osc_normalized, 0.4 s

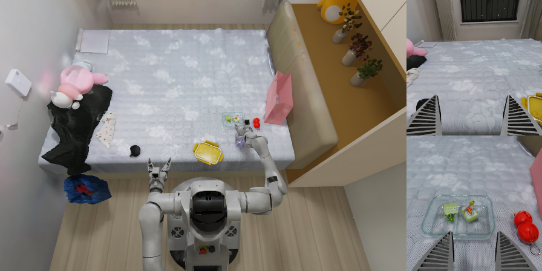R 648 -289 103, 70 -1 -71, 1 -100 3, 78. L 328 282 235, 92 5 -40, 3 -100 -4, 119. Camera -153 39 1501, 46 -2 -89, -2 -100 2

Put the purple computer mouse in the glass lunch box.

[-0.349, 0.008, -0.007, -0.001, -0.056, -0.441, -0.32, 0.000, 0.000, 0.000, 0.000, 0.000, 0.000, -0.98]
